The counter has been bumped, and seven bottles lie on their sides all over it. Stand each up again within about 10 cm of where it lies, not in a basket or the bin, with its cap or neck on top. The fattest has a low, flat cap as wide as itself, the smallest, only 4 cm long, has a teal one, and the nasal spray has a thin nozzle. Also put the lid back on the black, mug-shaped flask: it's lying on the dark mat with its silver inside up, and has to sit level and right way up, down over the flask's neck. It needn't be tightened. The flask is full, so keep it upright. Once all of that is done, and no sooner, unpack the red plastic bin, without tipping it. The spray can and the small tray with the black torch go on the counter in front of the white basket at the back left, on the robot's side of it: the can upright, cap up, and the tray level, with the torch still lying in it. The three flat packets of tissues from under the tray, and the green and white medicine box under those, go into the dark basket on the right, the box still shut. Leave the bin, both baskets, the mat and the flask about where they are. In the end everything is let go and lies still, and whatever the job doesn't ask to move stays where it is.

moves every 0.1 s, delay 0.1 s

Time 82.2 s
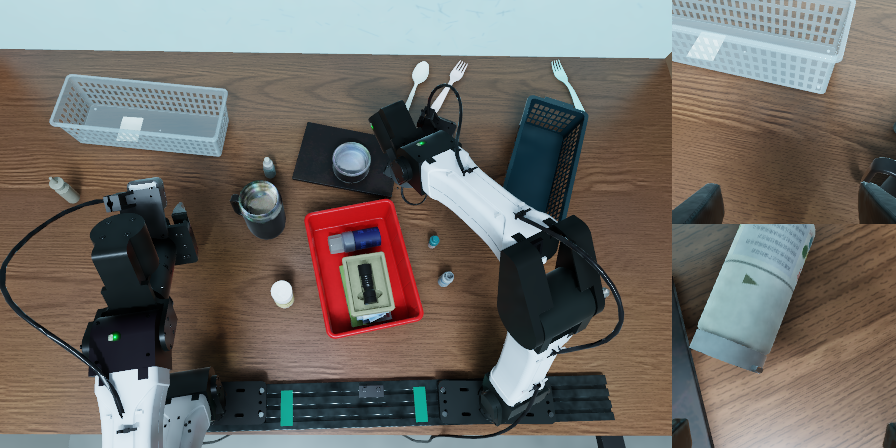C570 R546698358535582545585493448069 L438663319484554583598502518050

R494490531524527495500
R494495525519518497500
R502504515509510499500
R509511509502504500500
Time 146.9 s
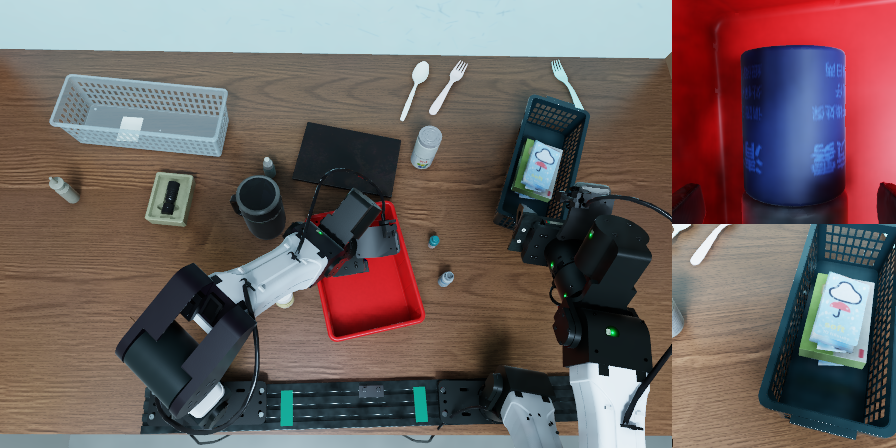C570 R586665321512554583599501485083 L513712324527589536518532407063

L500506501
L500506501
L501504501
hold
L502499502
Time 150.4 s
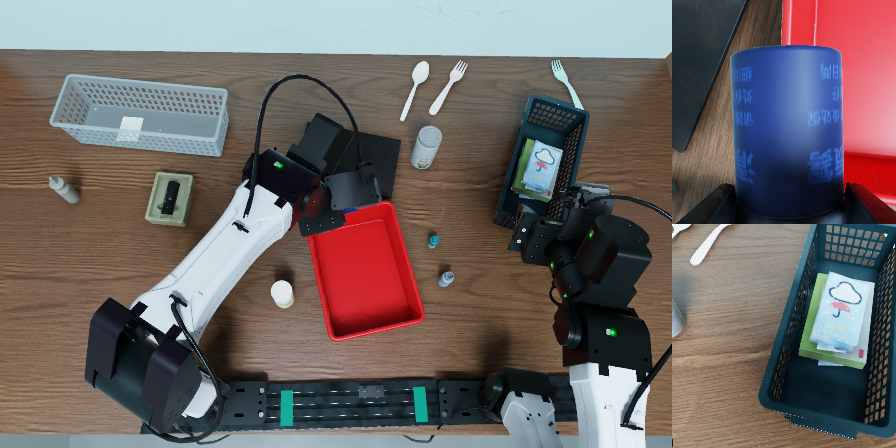C570 R586665321512554583599501485083 L498677329521594528527522406040

L449452506497492498500
L442463506495491499500
L432475510495488498500
L426485514496487498500
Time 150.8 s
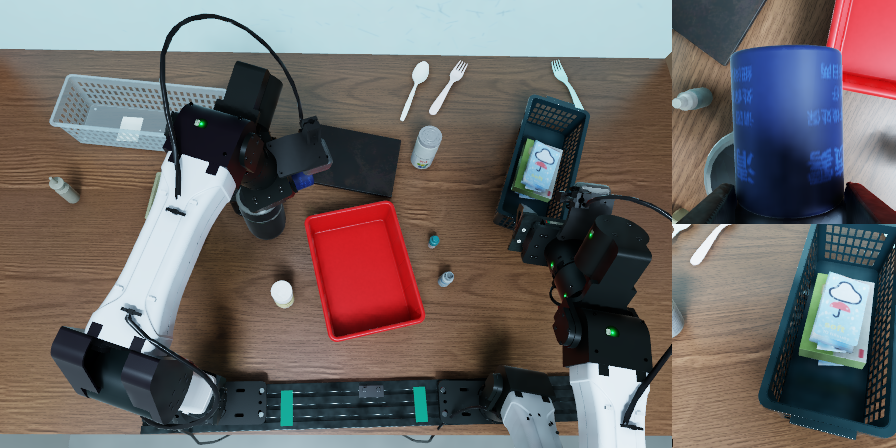C570 R586665321512554583599501485083 L478662331518595526541516410040

L421498515495485497500
L422504515495485497500
L424511514495486496500
L425514513496486495500
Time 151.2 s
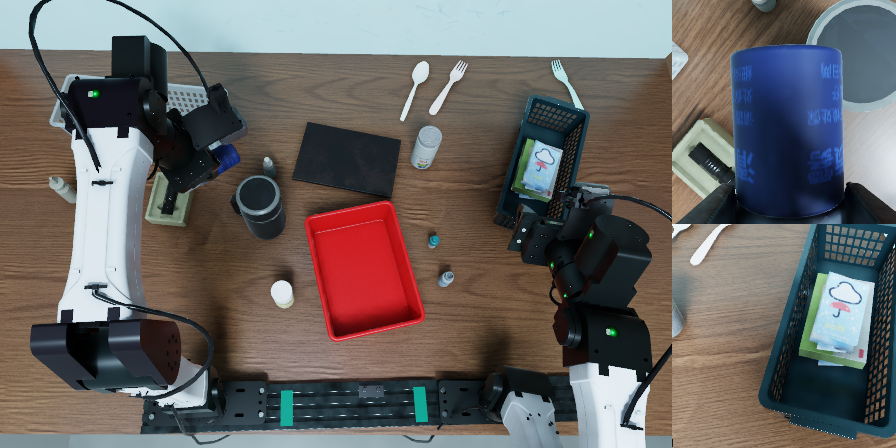C570 R586665321512554583599501485083 L449661337515596525562511422040

L427523515498486494500
L429530518500487494500
L438548516499489494500
L446562511497490493500
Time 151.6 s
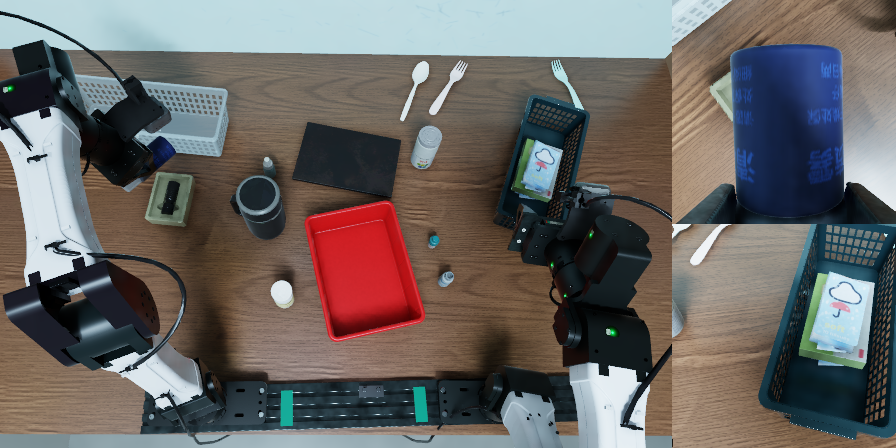C570 R586665321512554583599501485083 L421669342513596526577506437040

L456571504497491493500
L461577500497492492500
L469574496497493493500
L475570493498494493500
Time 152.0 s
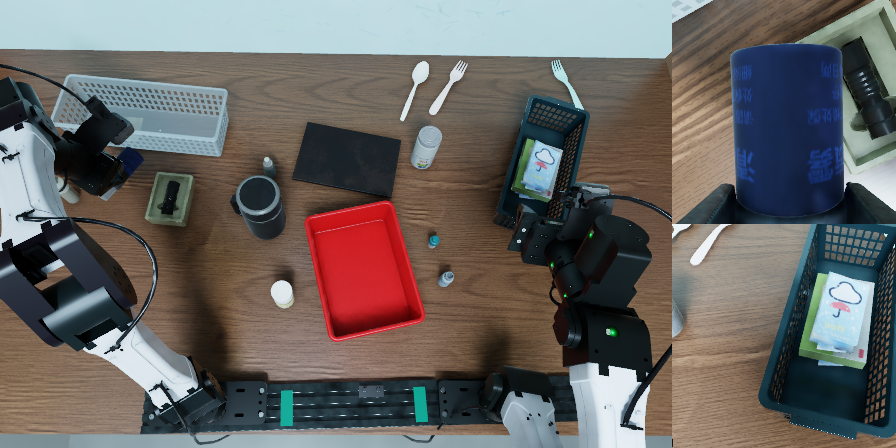C570 R586665321512554583599501485083 L400694347513595530586505449040

L486559491498496494500
L493549490498497494500
L501537491497499495500
L504531492498500496500
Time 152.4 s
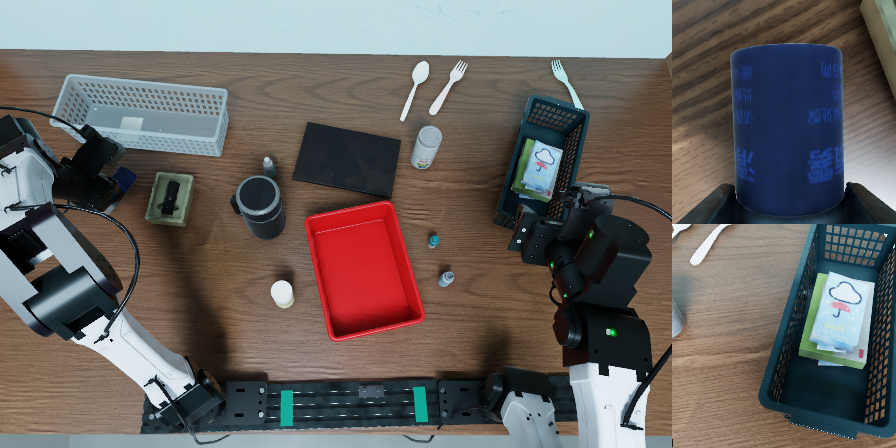C570 R586665321512554583599501485083 L394708345513594531588503453040

L507523494498501497500
L508518495498501497500
L507513495498501497500
L507512495497501497500
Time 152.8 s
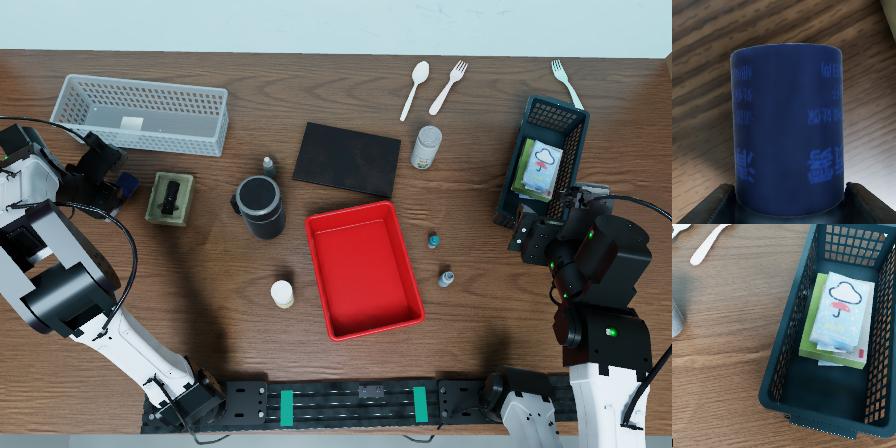C570 R586665321512554583599501485083 L393712345512594532589504454040

L508511495497501496500
L508511495497501496500
L508510495497501497500
L507509495498501497500
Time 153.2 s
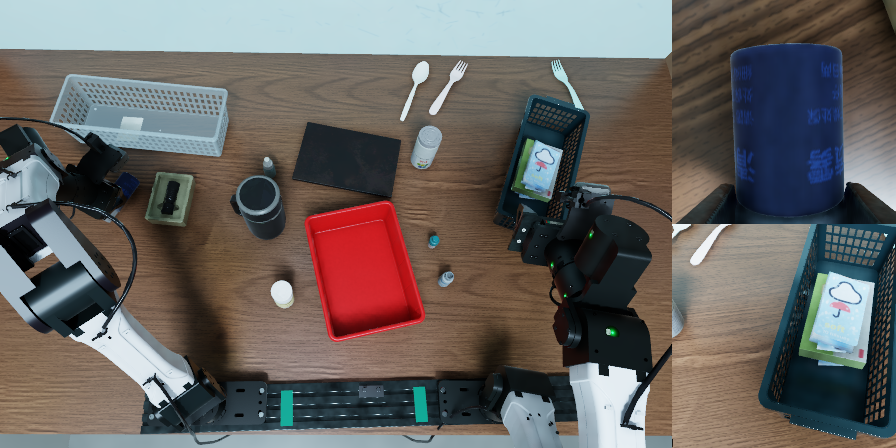C570 R586665321512554583599501485083 L393713345512594532589504454040

L507508495498501497500
L506507496498501497500
L504504498
L503502499
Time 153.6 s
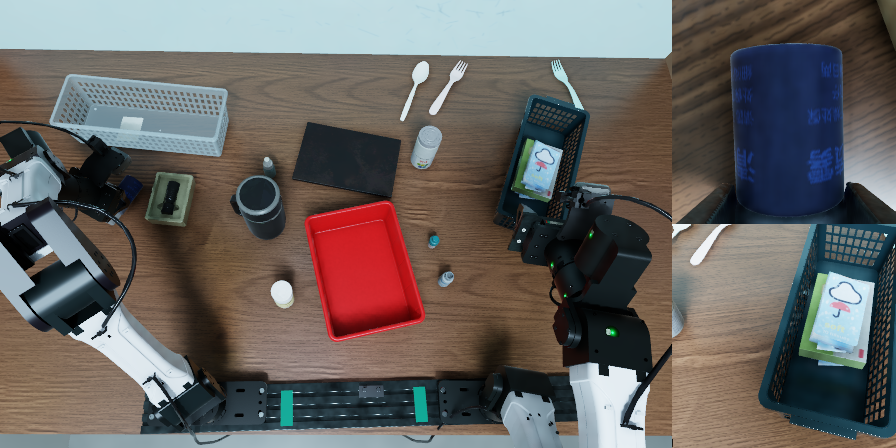C570 R586665321512554583599501485083 L394715345515594530589501453040

hold
hold
hold
L500499499500500500524
L500499500500500500524
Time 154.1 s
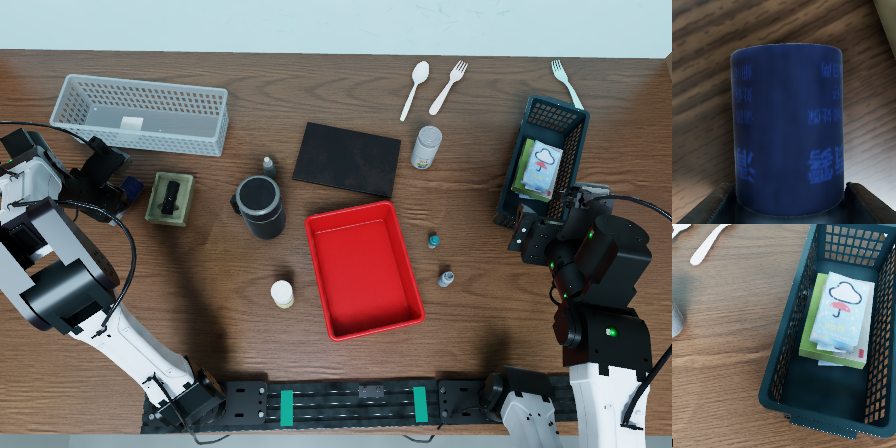C570 R586665321512554583599501485083 L395715345515594530588501453045

L500499500500500501513
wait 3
L499484504505501499500
L499468510511501498500
L504472510521502491500
